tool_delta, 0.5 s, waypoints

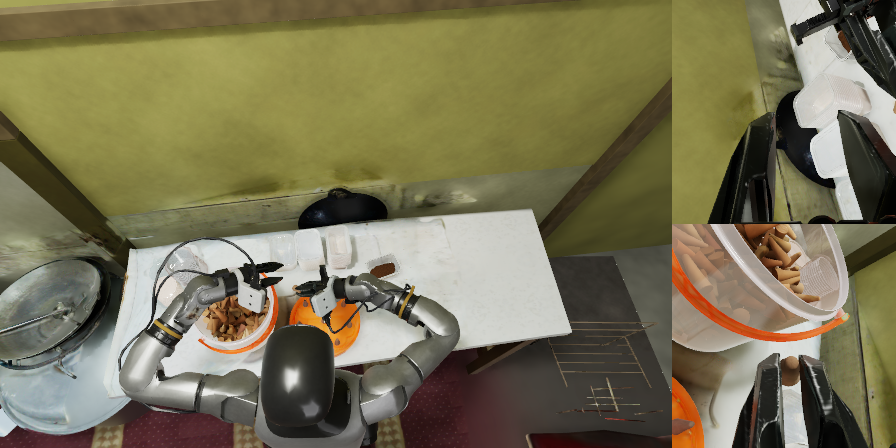R -92 899 347, -90 42 11, -24 -71 66, 9. L -134 804 354, 81 40 42, -12 82 -56, 30. Camera 1114, 0 86 52, 100 0 0

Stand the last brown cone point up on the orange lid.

R473344519573484559496 L500500500500500500501
